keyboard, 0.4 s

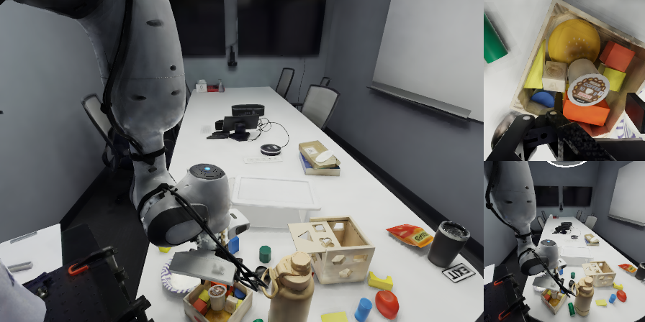R -70 570 401, 0 100 0, -97 0 23, 66. Camera 664, 0 46 89, 100 0 0

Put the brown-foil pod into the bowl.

> f14
